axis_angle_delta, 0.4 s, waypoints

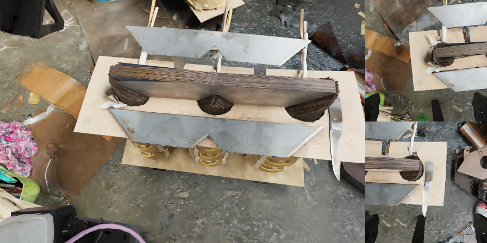R 271 -262 276, 40 4 -91, 6 -100 -2, 90. L 281 267 291, 46 -2 -89, -8 -100 -2, 87. Camera 48 -4 542, 38 13 -92, 14 -99 -8

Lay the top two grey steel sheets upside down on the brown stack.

right position: -1.0 5.4 -4.7; rotation: -0.24 0.15 0.96 24.3
left position: 0.3 -4.1 -2.7; rotation: 0.12 0.19 -0.97 25.2; gripper: 7.4
